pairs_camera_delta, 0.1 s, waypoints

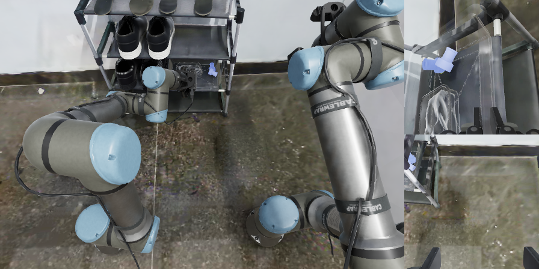R 326 -219 724, -3 9 100, 100 -7 3, 88. L -43 -234 1052, 42 -12 90, 0 99 13, 14. Camera 993, 0 -55 -84

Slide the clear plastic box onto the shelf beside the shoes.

R: position x=+0 y=+0 z=+0 | L: position x=+0 y=-15 z=+15 rotation rx=-0.1 ry=+0.1 rz=+0.1 grip=-13
